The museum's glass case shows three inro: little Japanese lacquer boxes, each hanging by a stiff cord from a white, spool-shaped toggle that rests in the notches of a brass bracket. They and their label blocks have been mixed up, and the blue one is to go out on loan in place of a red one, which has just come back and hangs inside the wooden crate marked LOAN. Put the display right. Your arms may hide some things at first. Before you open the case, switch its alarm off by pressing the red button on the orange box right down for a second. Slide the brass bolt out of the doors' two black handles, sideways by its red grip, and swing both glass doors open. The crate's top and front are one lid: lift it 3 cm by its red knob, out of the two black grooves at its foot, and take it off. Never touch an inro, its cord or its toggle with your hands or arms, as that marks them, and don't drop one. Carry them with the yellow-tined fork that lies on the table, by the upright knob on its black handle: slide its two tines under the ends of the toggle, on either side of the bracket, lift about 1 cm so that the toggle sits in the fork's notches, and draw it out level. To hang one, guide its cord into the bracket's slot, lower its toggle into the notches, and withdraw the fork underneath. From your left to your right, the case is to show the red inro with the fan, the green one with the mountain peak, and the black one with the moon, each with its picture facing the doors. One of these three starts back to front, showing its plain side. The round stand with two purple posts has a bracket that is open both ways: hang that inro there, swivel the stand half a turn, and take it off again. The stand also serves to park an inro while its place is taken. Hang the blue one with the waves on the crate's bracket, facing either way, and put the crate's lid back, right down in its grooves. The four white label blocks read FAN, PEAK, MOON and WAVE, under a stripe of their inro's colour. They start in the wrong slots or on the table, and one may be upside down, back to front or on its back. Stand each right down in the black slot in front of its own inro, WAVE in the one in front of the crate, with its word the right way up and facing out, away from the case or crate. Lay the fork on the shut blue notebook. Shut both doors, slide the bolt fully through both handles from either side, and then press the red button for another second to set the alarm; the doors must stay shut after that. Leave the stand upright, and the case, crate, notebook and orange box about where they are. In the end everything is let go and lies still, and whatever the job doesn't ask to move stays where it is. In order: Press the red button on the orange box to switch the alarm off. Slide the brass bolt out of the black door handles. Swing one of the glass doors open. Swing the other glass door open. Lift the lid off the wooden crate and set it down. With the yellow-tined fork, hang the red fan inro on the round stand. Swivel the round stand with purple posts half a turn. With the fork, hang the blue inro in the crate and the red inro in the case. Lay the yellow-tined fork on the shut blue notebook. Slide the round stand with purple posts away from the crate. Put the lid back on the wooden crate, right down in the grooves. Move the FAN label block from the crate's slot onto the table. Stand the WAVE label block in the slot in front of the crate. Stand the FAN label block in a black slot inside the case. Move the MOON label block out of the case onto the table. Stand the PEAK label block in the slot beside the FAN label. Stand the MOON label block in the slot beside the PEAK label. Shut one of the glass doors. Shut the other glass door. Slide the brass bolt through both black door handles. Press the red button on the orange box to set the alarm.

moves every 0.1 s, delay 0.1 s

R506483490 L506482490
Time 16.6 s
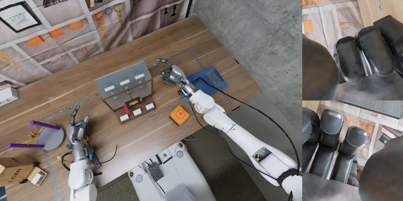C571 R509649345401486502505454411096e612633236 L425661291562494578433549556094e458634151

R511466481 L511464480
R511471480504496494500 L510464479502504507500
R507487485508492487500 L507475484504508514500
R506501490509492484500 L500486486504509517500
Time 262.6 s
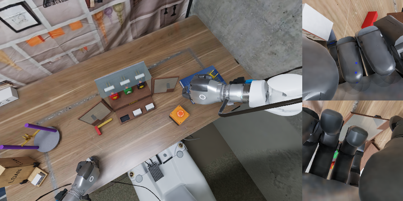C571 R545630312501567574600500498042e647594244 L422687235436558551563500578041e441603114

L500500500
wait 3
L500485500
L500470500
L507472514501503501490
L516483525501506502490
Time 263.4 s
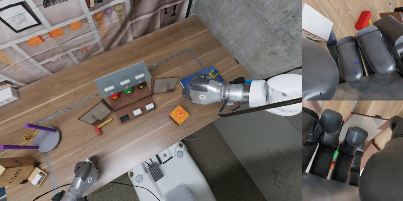C571 R545630312501567574600500498042e647594244 L423681236437558551563500578041e440601114

L521493526500506500490
L522496527500506500490
L522498529500507500490
L525498531501508500490
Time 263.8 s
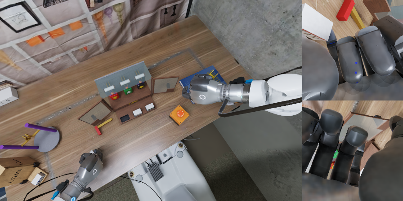C571 R545630312501567574600500498042e647594244 L430678246441558556569501573041e437603121

L518499522500505499490
L518499521500505499490
L520499525500506500490
L524498531500507500490
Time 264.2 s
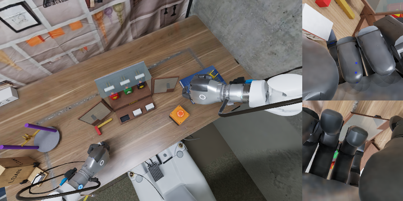C571 R545630312501567574600500498042e647594244 L437677255446558561575500567041e436608129

L517499522500505500490
L516499522500505500490
L519500525500506500490
L525498530500507499490
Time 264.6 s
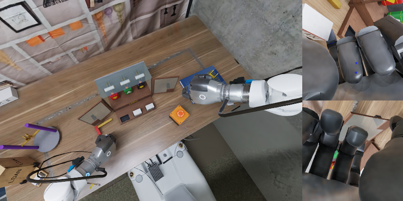C571 R545630312501567574600500498042e647594244 L445677265450558565580501560041e436612139

L517498521500505499490
L516499521500505500490
L518500525500506501490
L525498530500507500490e500501535
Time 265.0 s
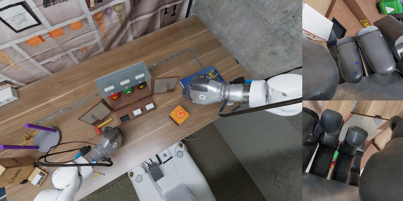C571 R545630312501567574600500498042e647594244 L452676274456558569584500554041e437615149

L517499521500505499490e499498524
L514500520500505500490
L516501521499505500490
L518499521500505500490
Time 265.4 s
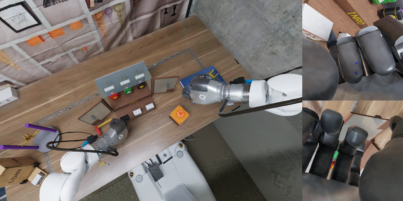C571 R545630312501567574600500498042e647594244 L459676283461558572588500547041e437615160

L513499518500504500490
L510501513
L506500508
L502505503500501500490
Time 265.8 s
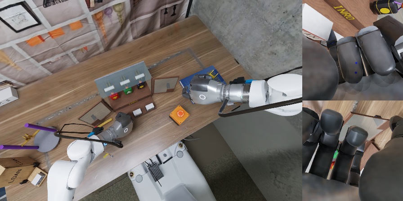C571 R545630312501567574600500498042e647594244 L464675290465558574590499543041e439616167

L499509501
L500510501
L502509501
L502508501
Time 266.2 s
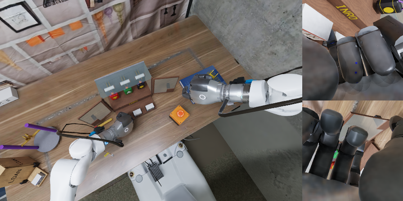C571 R545630312501567574600500498042e647594244 L464678291465558574590500543041e439616168

L502508501
L501508501
L501506500
L501503499
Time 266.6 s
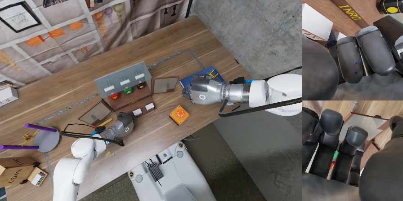C571 R545630312501567574600500498042e647594244 L464680291465558574590500543041e440617169

hold
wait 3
L501503499500499500490
L501505499500498501490
L502506499
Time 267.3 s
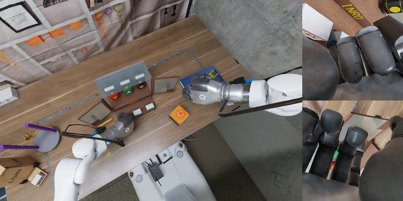C571 R545630312501567574600500498042e647594244 L464682291465558573590500543041e440617168

L502505500
L500505501
L500506501
L500507500
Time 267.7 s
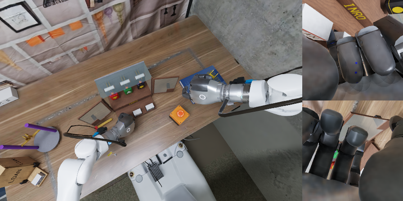C571 R545630312501567574600500498042e647594244 L465683291464557574590500544041e441618168

L500508500
L500507499
L500505499
L500503499
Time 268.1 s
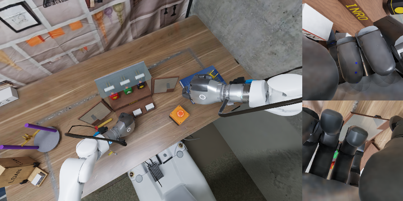C571 R545630312501567574600500498042e647594244 L465685292464557574590500544041e442618169

L500502499
L500502498
L500502498
hold
L500501500499500500516
L501500501499500500516
L500500501499500500515
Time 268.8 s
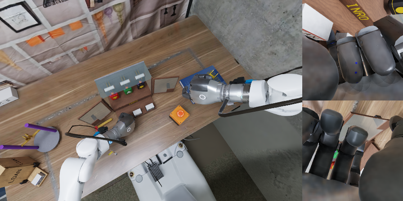C571 R545630312501567574600500498042e647594244 L465685291464557573590501544044e442618169

hold
hold
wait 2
L505489492
L509479483
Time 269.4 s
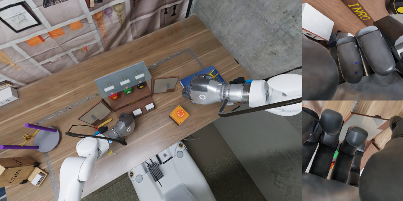C571 R545630312501567574600500498042e647594244 L465685291464558573590501544050e442618169

L510475483501498499500
L509476487501495499500
L508485496501489498500
L506492504500484497500
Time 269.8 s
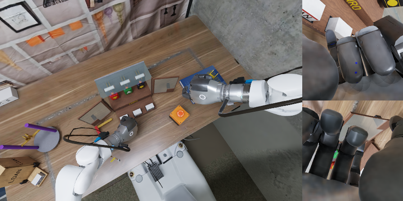C571 R545630312501567574600500498042e647594244 L469678285460559570587500549050e442620163

L507496507499481496486
L507495507500481496486
L506495507500481496492
L506497506499481495500e525517503
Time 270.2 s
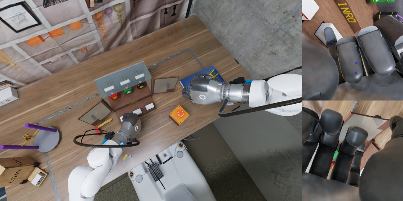C571 R545630312501567574600500498042e647594244 L471677288446562557571497570038e451628163

L507497507499481495500e526515505
L505496508500481496500
L508496507500481496500
L508497507499481495500
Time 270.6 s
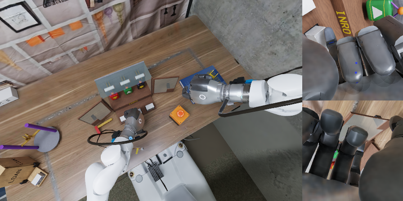C571 R545630312501567574600500498042e647594244 L473676290436566540550496587038e462634165

L508497507499481495500
L506498507499481495500
L506499506499480496500
L507500506499481496500
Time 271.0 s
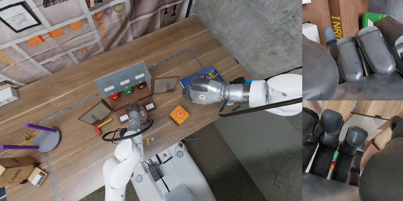C571 R545630312501567574600500498042e647594244 L476675293432570521524495597038e475638170

L510500506499481495500
L508500506499481495500
L509500507499481495500e524496517
L508500507498481495500e521494519
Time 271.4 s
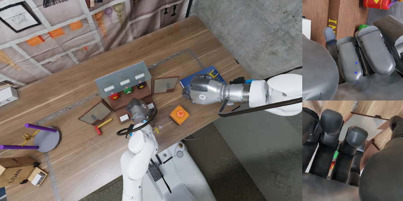C571 R545630312501567574600500498042e647594244 L478674296433574501497495600038e487638176

L505499505499489498500
L505498505500490498500
L503500504499486497500
L505500505499488497500
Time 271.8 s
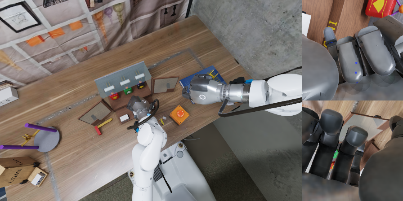C571 R545630312501567574600500498042e647594244 L480674297437577488478497597038e493636181

L505499505499489497500
L503500504499486497500e506490518
L503499505500488497500e502490517
L501498504500494499500
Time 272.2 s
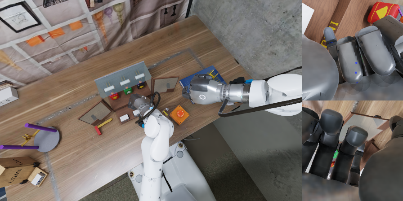C571 R545630312501567574600500498042e647594244 L482674299444579476461500592038e498633187

hold
hold
hold
hold
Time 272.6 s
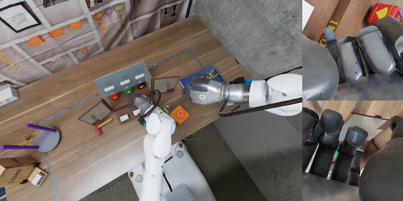C571 R545630312501567574600500498042e647594244 L482674300445579474458500591038e498632189

L499509500
L499518500
L499518499
L499516498
L499514499e491501500
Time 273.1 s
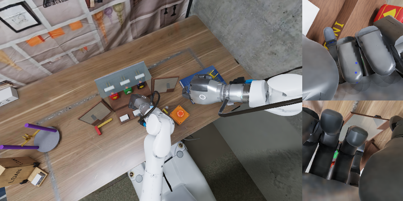C571 R545630312501567574600500498042e647594244 L482679300445580474458500591038e498632188

L499512499e489501500
L498509499
L500507500
L500508500
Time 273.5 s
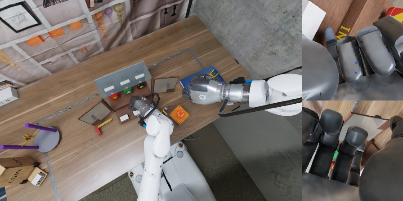C571 R545630312501567574600500498042e647594244 L482683300445579474458500591038e496633188

L500509499
L501507499500500501495
L501505498500500501495e493500501
L502503498500500500495e492500501
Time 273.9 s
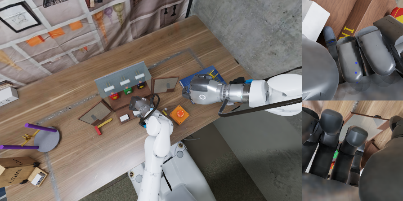C571 R545630312501567574600500498042e647594244 L482685300445579474458500591033e496633188

L500501499
L501500500500500500471
L501501500500500500473
L500501500500500500480
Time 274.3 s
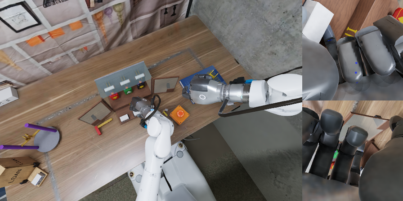C571 R545630312501567574600500498042e647594244 L482686299445579474458500591024e494633188

L500500500500500500480
L500500500500500500480
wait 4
L500499501
L500497502
L500494503
L500491503
